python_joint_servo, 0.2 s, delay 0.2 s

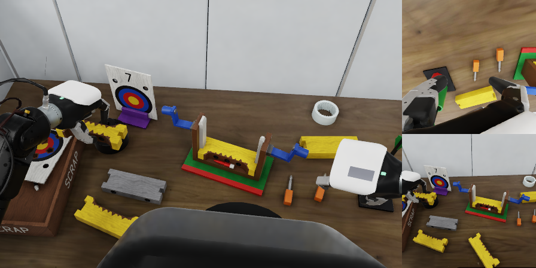R joints -86 -82 107 -29 -33 -8 -4, 357 -247 176, 22 -7 -97, 35 94 1, 60, tips -5 100 187, -5 178 181, -14 122 115, -33 124 111, -52 128 109. L joints -24 39 -7 -1 37 0 -53, 512 275 149, 2 -22 -97, 93 -35 10, 33, tips 10 116 181, 8 168 177, 17 123 114, 36 124 110, 55 128 108. Camera -3 21 815, 61 2 -79, 4 -100 0
right.servo_j([-1.509, -1.426, 1.870, -0.513, -0.569, -0.136, -0.077])
right.gripper.move(0.060)
right.move_thumb(-0.005, 0.100, 0.187)
right.move_index(-0.005, 0.178, 0.181)
right.move_middle(-0.014, 0.122, 0.115)
right.move_ring(-0.033, 0.124, 0.111)
right.move_little(-0.052, 0.128, 0.109)
left.servo_j([-0.421, 0.680, -0.120, -0.024, 0.648, 0.007, -0.925])
left.gripper.move(0.033)
left.move_thumb(0.010, 0.116, 0.181)
left.move_index(0.008, 0.168, 0.177)
left.move_middle(0.017, 0.123, 0.114)
left.move_ring(0.036, 0.124, 0.110)
left.move_little(0.055, 0.128, 0.108)

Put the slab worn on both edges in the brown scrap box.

right.gripper.move(0.067)
left.servo_j([-0.355, 0.788, -0.104, 0.028, 0.569, -0.043, -0.865])
left.gripper.move(0.010)
left.move_index(0.008, 0.167, 0.177)
